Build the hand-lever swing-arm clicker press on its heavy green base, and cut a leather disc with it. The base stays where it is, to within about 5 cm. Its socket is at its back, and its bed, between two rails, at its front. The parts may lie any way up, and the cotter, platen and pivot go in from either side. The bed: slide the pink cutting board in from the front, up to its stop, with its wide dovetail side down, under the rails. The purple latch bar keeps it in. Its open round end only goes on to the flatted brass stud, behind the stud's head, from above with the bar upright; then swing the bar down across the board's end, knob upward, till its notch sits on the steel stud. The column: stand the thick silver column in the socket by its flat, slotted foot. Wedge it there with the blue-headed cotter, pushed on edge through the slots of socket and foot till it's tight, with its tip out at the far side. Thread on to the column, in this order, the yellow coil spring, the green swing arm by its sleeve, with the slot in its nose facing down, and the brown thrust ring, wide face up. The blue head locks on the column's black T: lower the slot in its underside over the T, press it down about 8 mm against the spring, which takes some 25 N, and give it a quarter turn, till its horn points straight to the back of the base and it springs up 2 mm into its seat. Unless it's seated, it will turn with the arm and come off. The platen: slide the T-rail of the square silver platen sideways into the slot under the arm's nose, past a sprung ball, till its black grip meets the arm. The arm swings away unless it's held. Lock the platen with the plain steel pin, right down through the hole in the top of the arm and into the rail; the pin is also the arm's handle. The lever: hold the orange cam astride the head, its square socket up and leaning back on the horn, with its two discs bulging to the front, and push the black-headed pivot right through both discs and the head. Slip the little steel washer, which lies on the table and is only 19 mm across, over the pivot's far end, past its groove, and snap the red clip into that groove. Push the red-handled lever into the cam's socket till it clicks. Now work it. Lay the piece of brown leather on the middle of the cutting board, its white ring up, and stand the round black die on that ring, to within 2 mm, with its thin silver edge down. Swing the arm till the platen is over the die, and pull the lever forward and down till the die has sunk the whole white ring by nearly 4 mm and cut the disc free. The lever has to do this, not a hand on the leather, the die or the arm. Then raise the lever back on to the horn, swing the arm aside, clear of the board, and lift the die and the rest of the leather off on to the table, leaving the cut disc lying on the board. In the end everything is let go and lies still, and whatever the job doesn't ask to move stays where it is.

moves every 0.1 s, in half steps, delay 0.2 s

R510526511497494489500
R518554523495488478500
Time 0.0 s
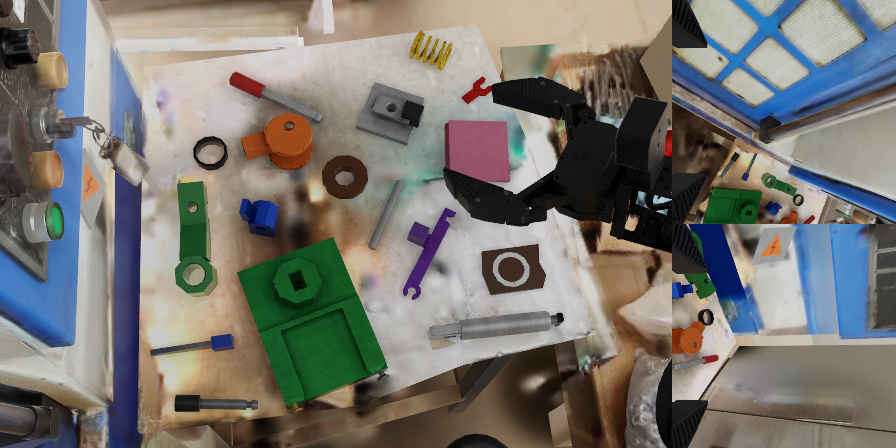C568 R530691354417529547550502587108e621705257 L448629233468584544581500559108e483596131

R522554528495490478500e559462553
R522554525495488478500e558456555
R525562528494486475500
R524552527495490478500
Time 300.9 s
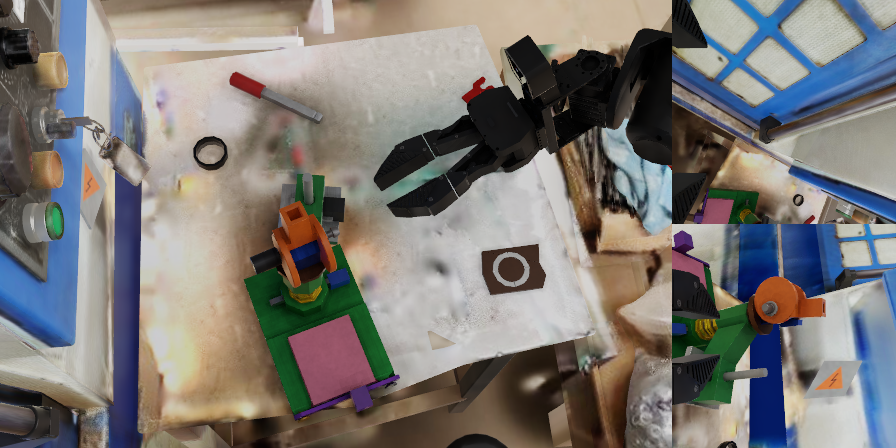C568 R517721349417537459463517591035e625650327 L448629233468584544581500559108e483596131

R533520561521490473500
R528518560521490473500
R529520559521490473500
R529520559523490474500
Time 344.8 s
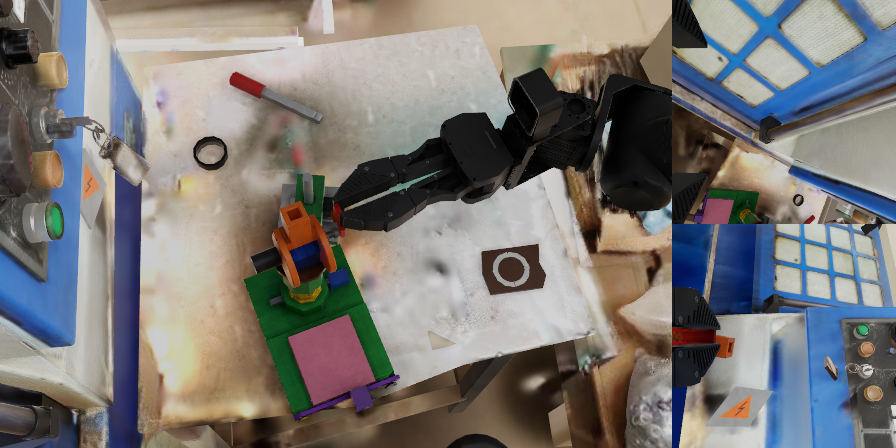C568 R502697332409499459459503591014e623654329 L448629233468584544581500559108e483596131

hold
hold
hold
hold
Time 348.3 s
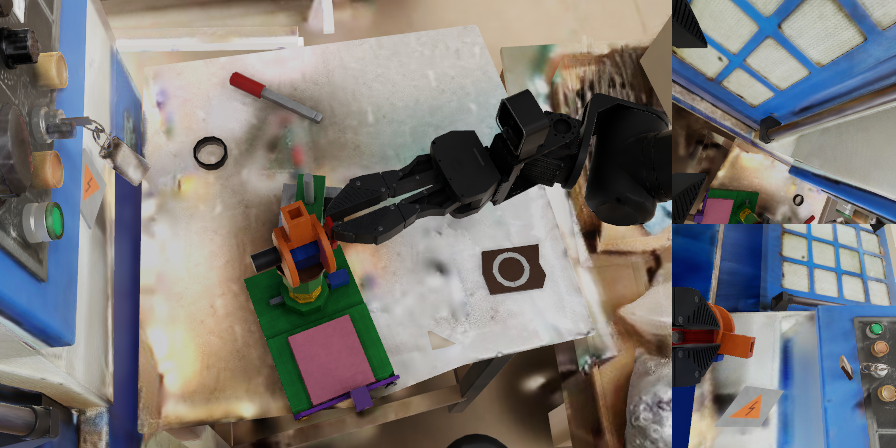C568 R500704331408498460460502592014e619659330 L448629233468584544581500559108e483596131

R502498501
R500498500500500500517
R499498502500500500517
R499498502500500500514
R500496500500500500506
R500496500
R499496502
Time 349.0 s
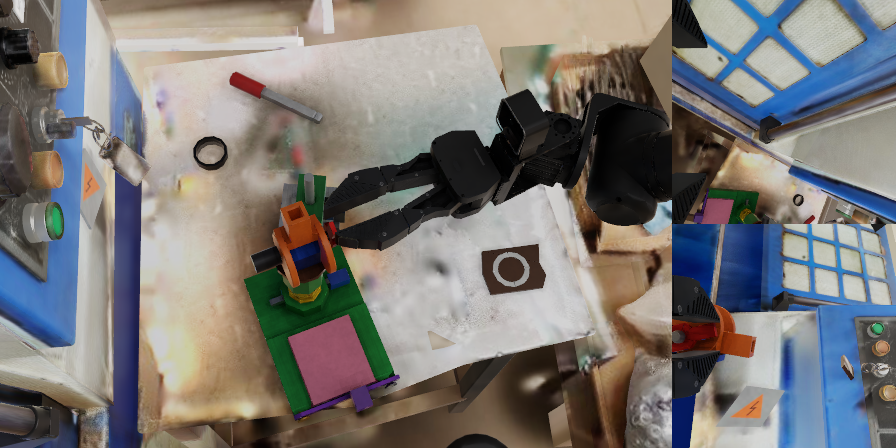C568 R500704331408498460460503592028e619659330 L448629233468584544581500559108e483596131

R497496501
R498494499
R500494500
R502494501
R526498519500502500500
R553500533499502497500
R545504530500504496500
R510512537501510484500
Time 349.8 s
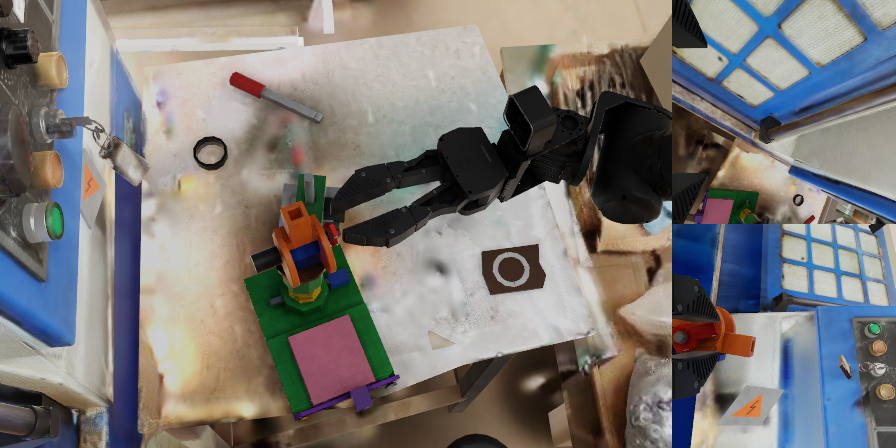C568 R505705334408499461461504592029e621657329 L448629233468584544581500559108e483596131

R488518549500516474500
R478508557504518472500
R475502555504516472500
R475500555503516473505
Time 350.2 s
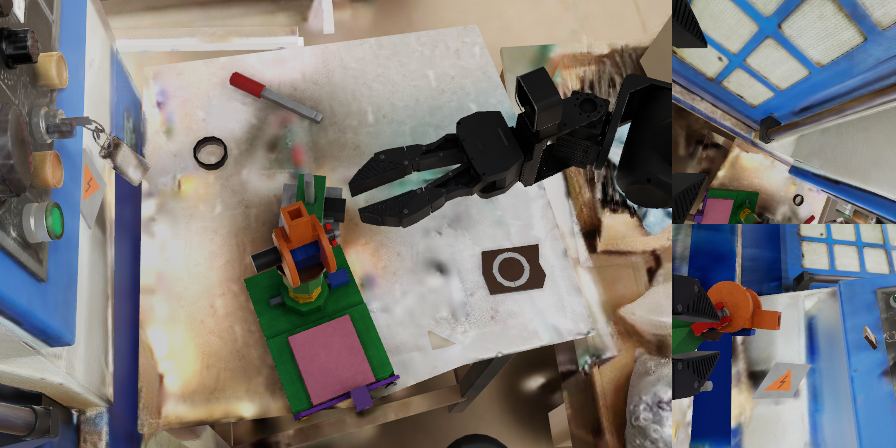C568 R506711343406517470472511595029e624652328 L448629233468584544581500559108e483596131

R474500557503516473505
R472502556503516473500
R469500556503516473500
R470502555503516473500
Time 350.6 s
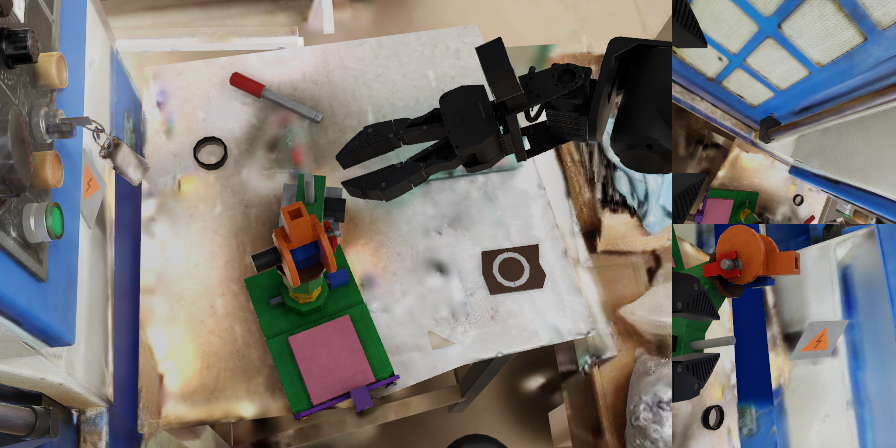C568 R503717354410539482487516598033e625648328 L448629233468584544581500559108e483596131

R468500555502516475500
R469504554503516473500
R468508558503516473500
R467508557502516475500
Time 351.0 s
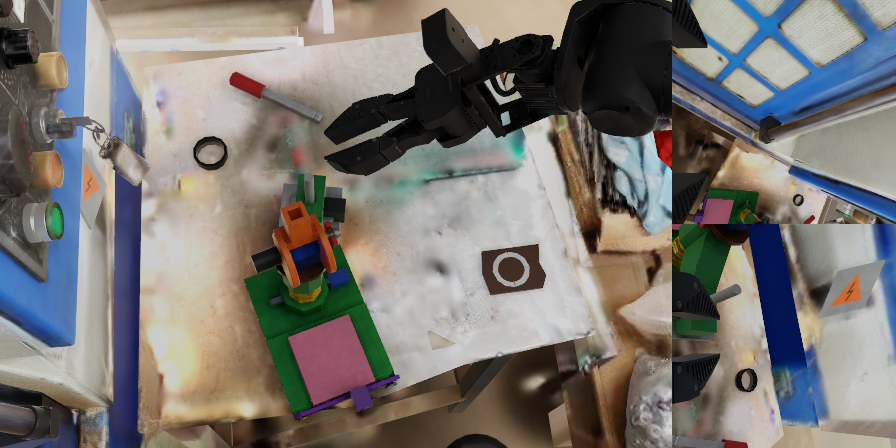C568 R499723365420560493504517598033e620649331 L448629233468584544581500559108e483596131

R466512559503518473500
R467514557503516473500
R465516556502516475500e414540529
R466520559500518474500e401540526
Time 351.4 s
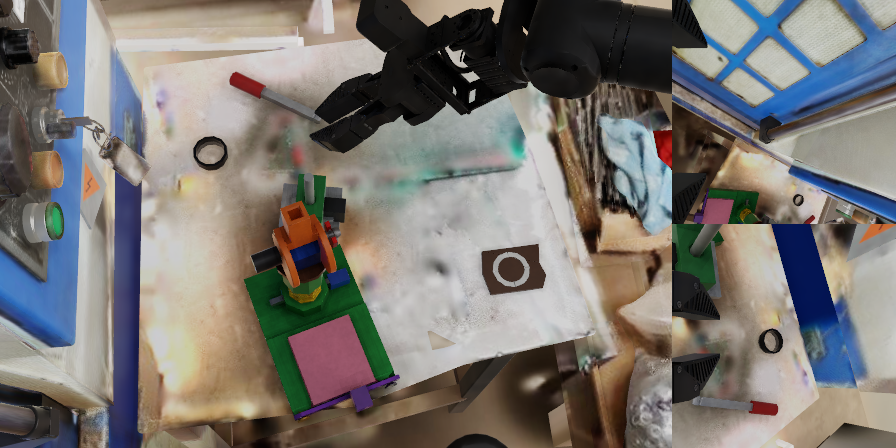C568 R496731376436577502520514597033e608654336 L448629233468584544581500559108e483596131

R466528554500518474500
R474508533501510487500
R476504530500508488500
R487522536500512481500
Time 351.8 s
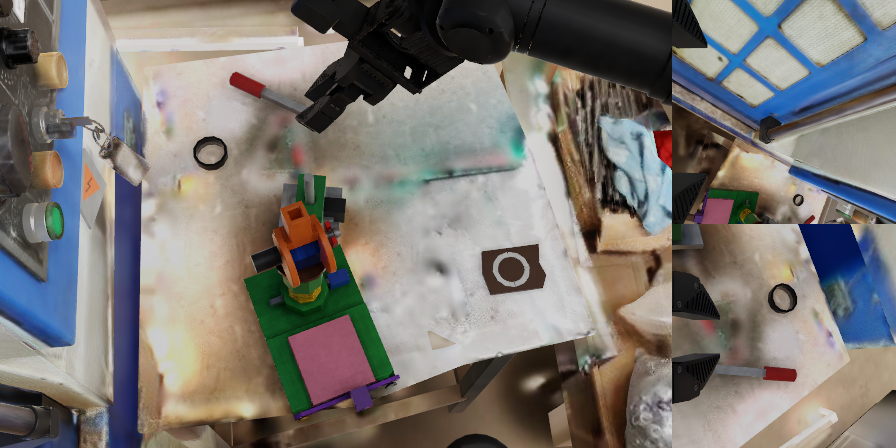C568 R491737386451587508532509594033e590660341 L448629233468584544581500559108e483596131

R479520529501510484500
R487508518501506491500
R491506518500506493500
R491508518499506490500
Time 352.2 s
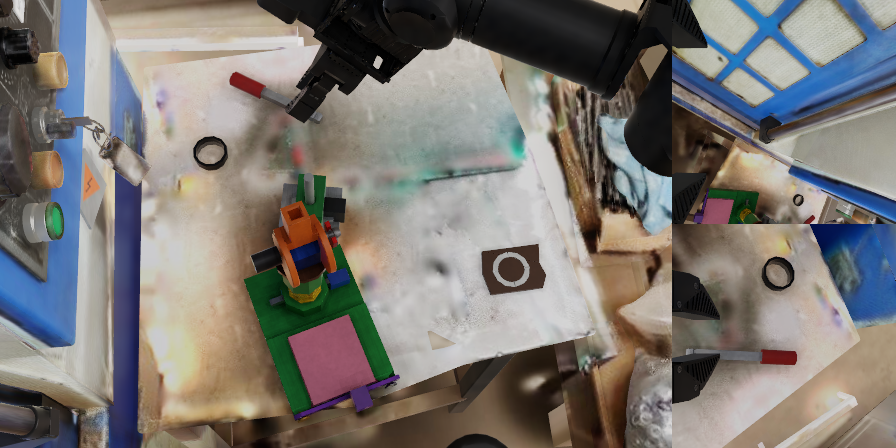C568 R489742391462592511539505592033e577661341 L448629233468584544581500559108e483596131

R489508514501504491500
R487504513501504494500
R493504512499504494500
R492504509499502494500
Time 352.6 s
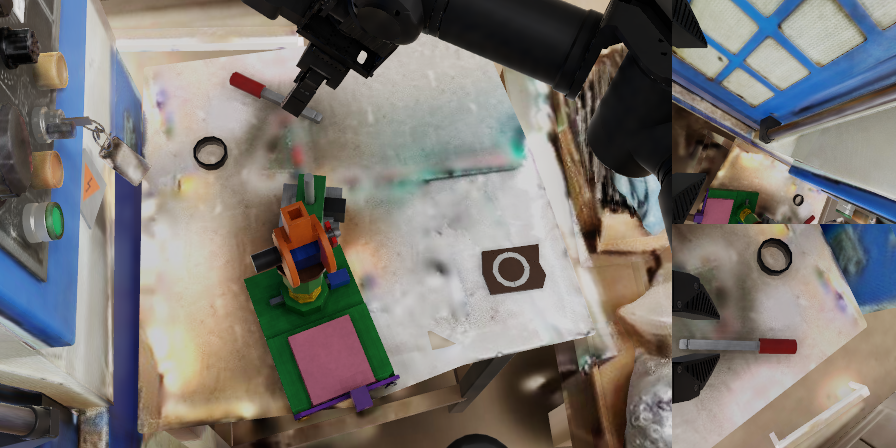C568 R488744395469594513543502590033e569660341 L448629233468584544581500559108e483596131

R494502510500502496500
R494502510500504496500
R495502508
R493498503
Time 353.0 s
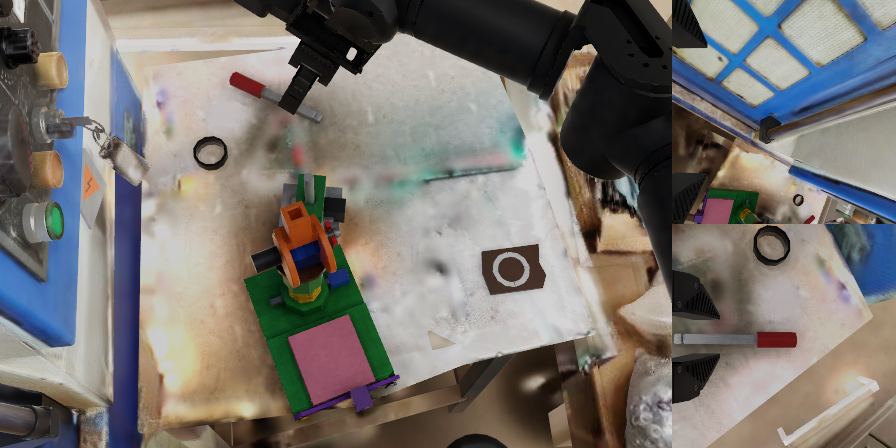C568 R488746397473595513545500589033e563660340 L448629233468584544581500559108e483596131

R496496502
R496494502
R494496501
R494496501
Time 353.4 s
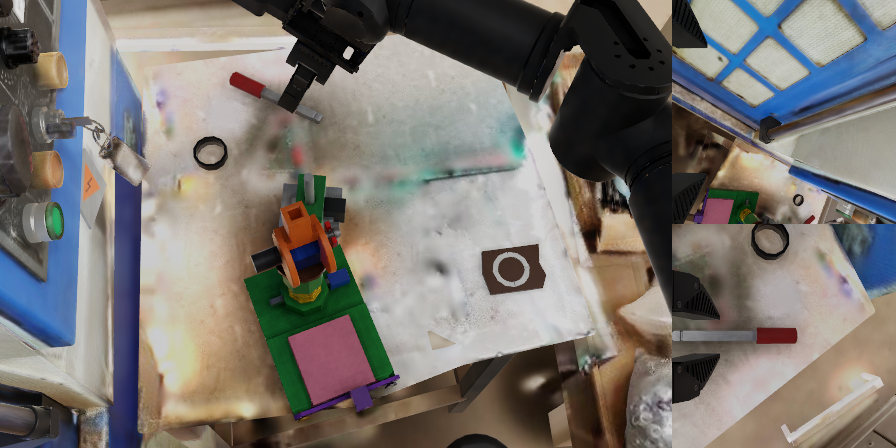C568 R488747397474596513546500589033e560660339 L448629233468584544581500559108e483596131

R494494501
R496494500
R497494501
R496494500
R496496500
R496496500
R496496500
R496496500
R492512502500500500492
R488526504500500500492
R490532501500500500494
R494528501
R496522502
R496516502
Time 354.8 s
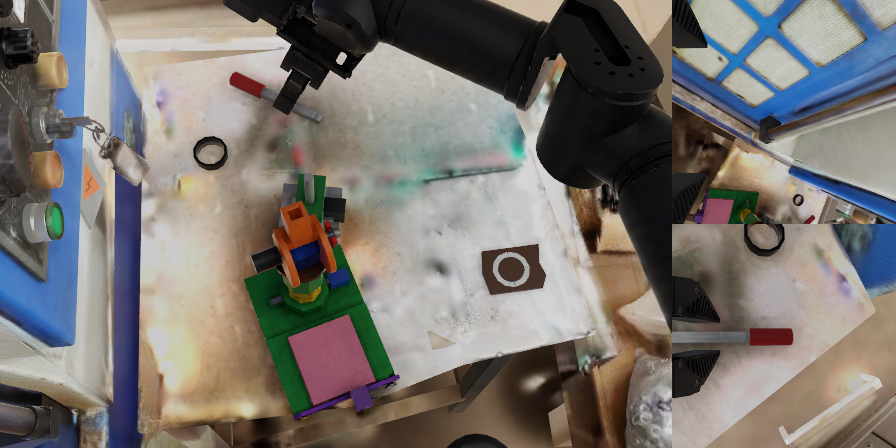C568 R485752398473595514546500589026e557661338 L448629233468584544581500559108e483596131

R499514502
R499514502
R497514501
R497510501
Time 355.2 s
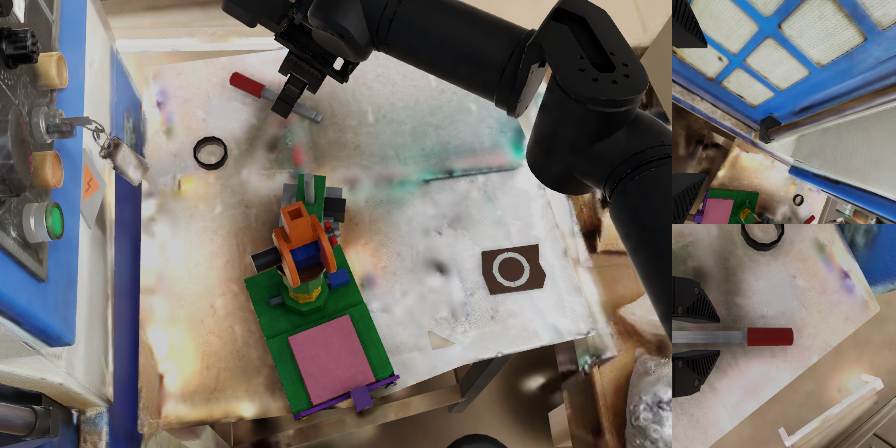C568 R485754399473595514546500589026e555662337 L448629233468584544581500559108e483596131

R497508501
R499508502
R500504500
hold
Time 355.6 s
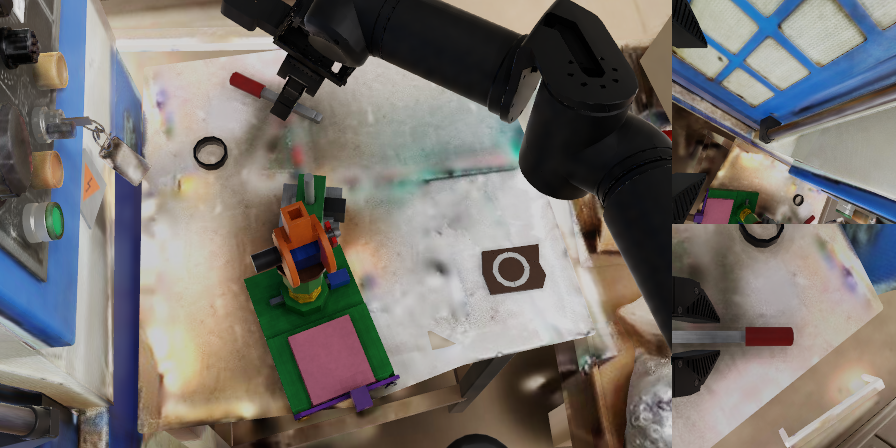C568 R484756399473595514546500589026e554663337 L448629233468584544581500559108e483596131

hold
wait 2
R500500500500500500474
R500500500500500500474
R500500500500500500484
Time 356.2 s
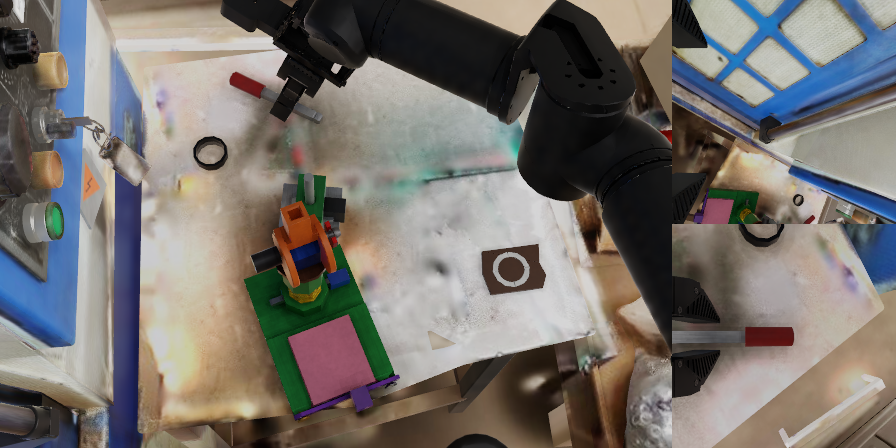C568 R484756399473595514546500589018e553663336 L448629233468584544581500559108e483596131

R500500500500500500489
R500500500500500500489
R500500500500500500489
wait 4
R499466497
R499432497499498502490
R489422491494492520490
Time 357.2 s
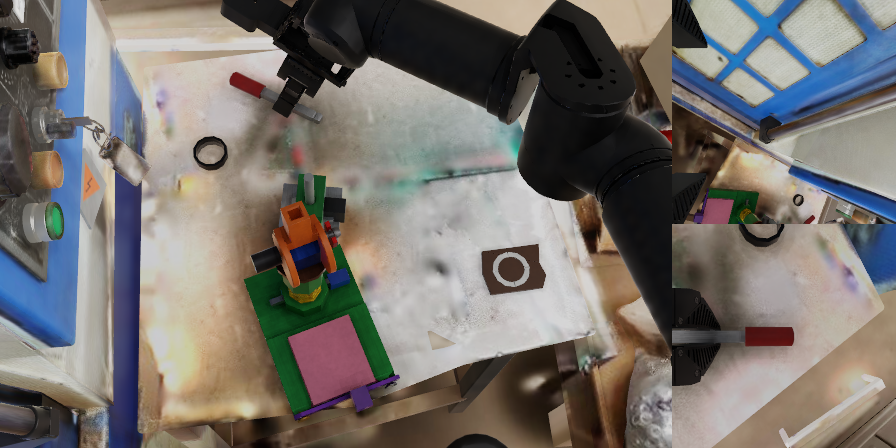C568 R485756398475596513546500589012e557662338 L448629233468584544581500559108e483596131

R485432479492488535490
R500450474488488538490
R499454468488486538490
R497452470489486536490
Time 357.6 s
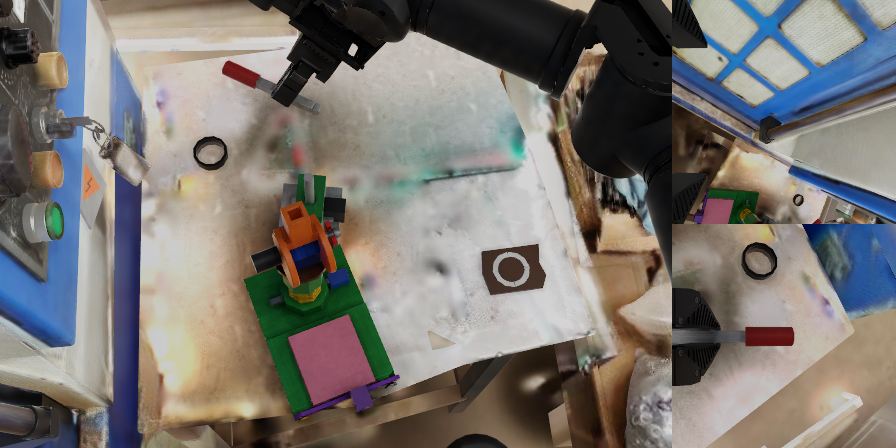C568 R484742394456590505537513592012e571660341 L448629233468584544581500559108e483596131

R497452470489488536490
R498452473491488537490
R500452469492486535490
R501450468494486536490
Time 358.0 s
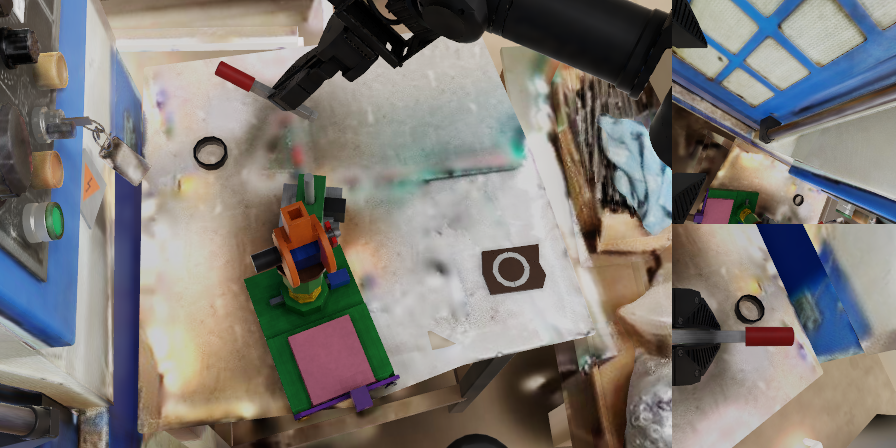C568 R483733387434575493522528593012e588661341 L448629233468584544581500559108e483596131

R500446467496486537490e557514484
R505448465499486535490e557512481
R504444460504484535490
R507440455511486535490
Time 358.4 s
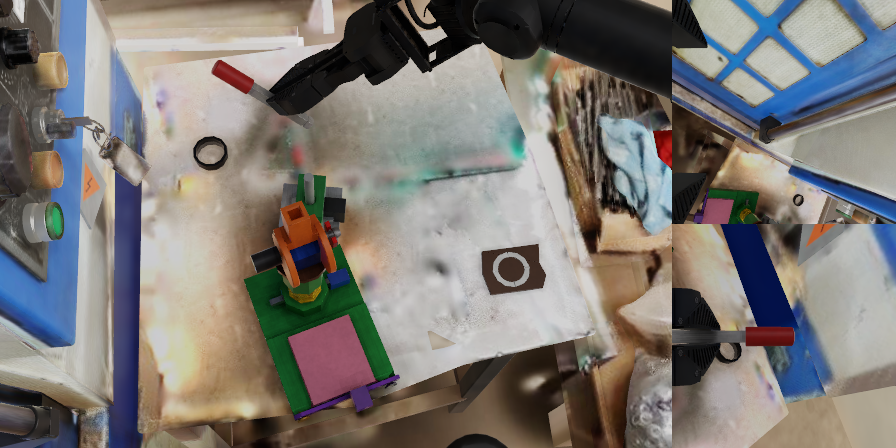C568 R483723379419555482503535594012e600662338 L448629233468584544581500559108e483596131

R508438453515488533490
R511436445512488534490
R510430443508488536490
R512430439504490538490
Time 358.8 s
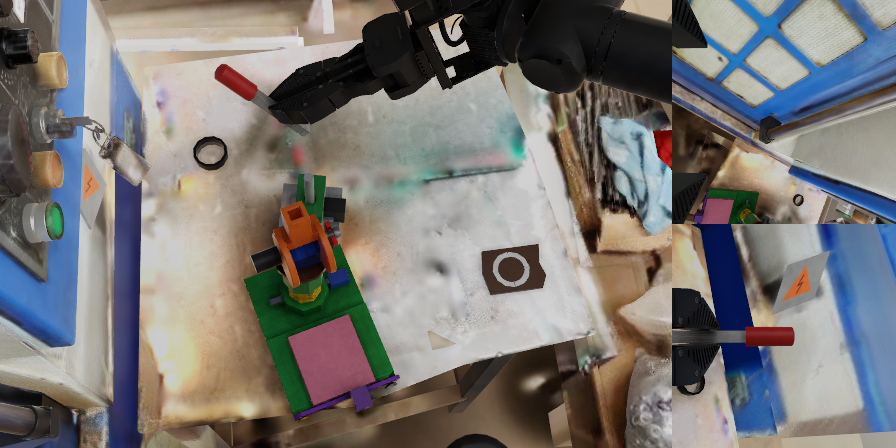C568 R484710369409535477486525596012e611660334 L448629233468584544581500559108e483596131

R512428439502492539490
R513436435497492536490
R514440433495492535490
R514440429491492537490
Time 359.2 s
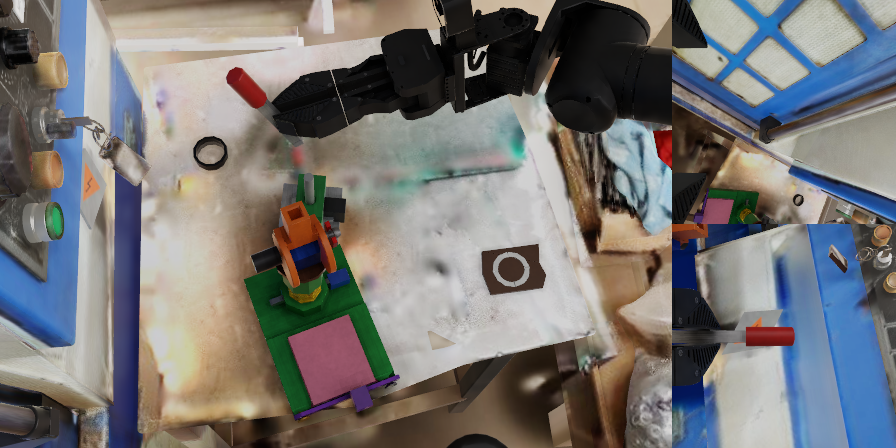C568 R486694357404508472474517595012e617659331 L448629233468584544581500559108e483596131

R516440425487492536490
R513464437488494523490
R509482456490496512490
R505486473492498509490
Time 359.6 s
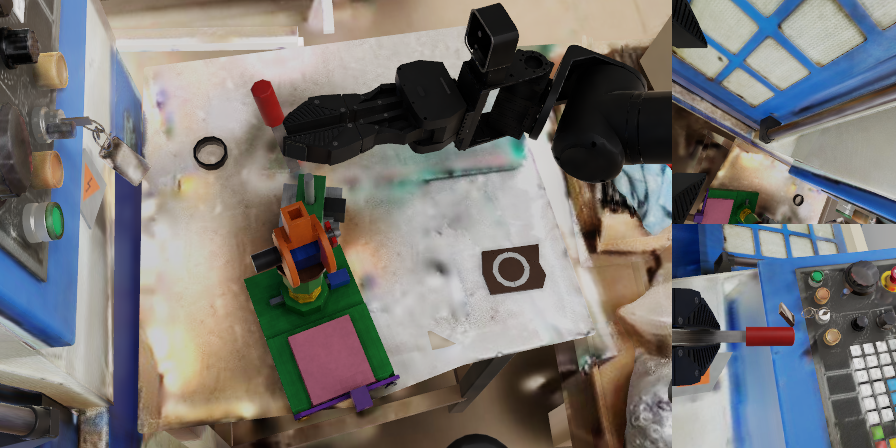C568 R489682343407484468465516592012e619659330 L448629233468584544581500559108e483596131

R505488477493498507490
R504490482494498506490
R503492483494498506490
R503492488495498504490
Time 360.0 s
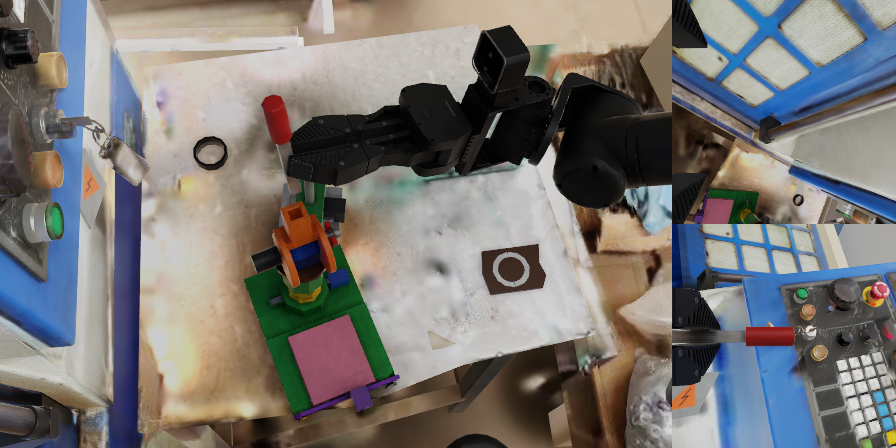C568 R490680338408477467463519591012e619660329 L448629233468584544581500559108e483596131

R501494487495498504490
R503492488e504510493
R503492488497500505490
R501490494
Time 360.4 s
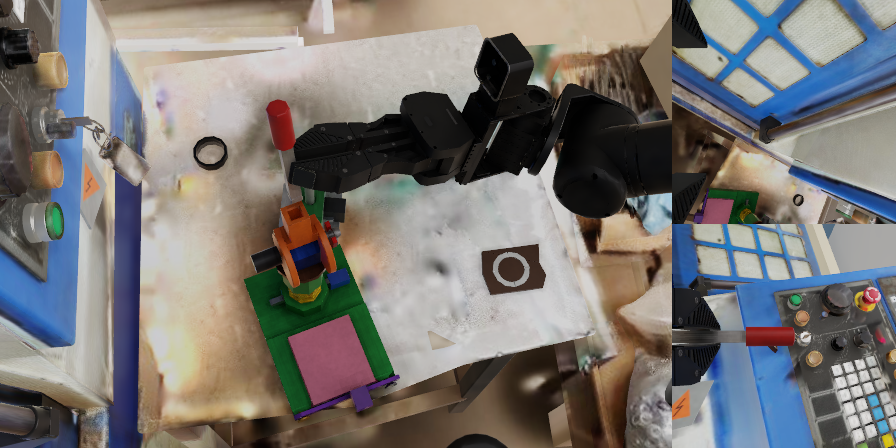C568 R491679336409474467461521590012e620661329 L448629233468584544581500559108e483596131

R498492499
R499490502
R499490502
R498490503
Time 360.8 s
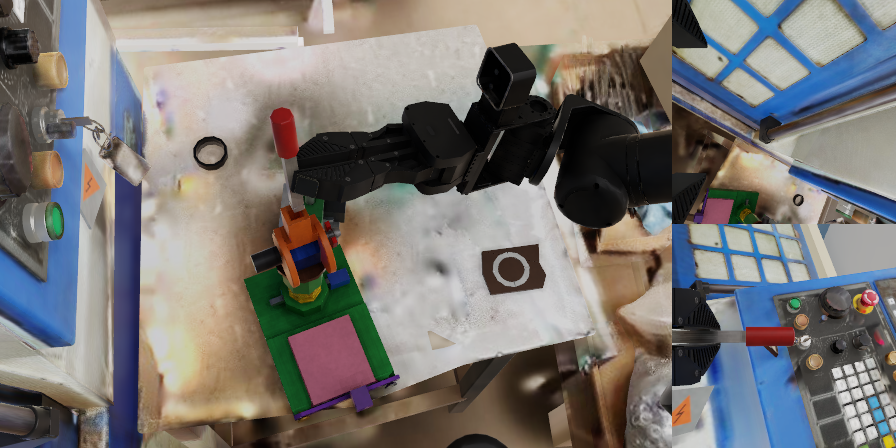C568 R491679334409473467461521590012e620662328 L448629233468584544581500559108e483596131

R498490503
R498492503
R498492503
R498492503
R498492503
R498492503
R499494502
R499496502
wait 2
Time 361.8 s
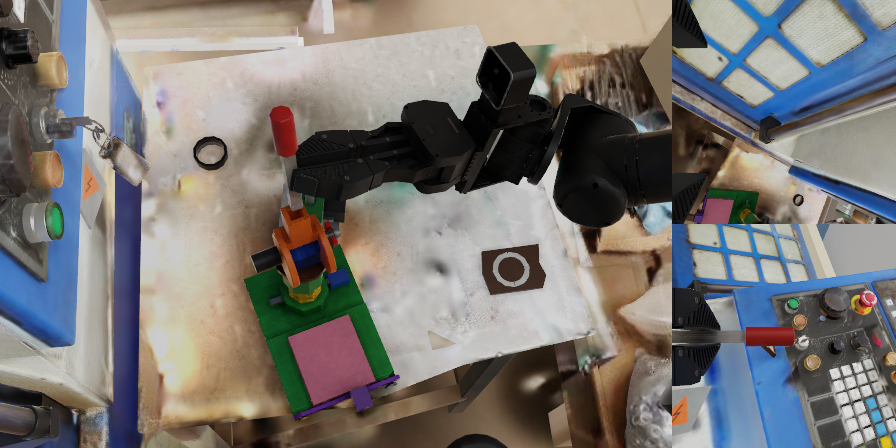C568 R491678335410472468461520590012e620662328 L448629233468584544581500559108e483596131

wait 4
R498502499
R498506496
R498510496
R497512498501500498490
R498516496
R500518496
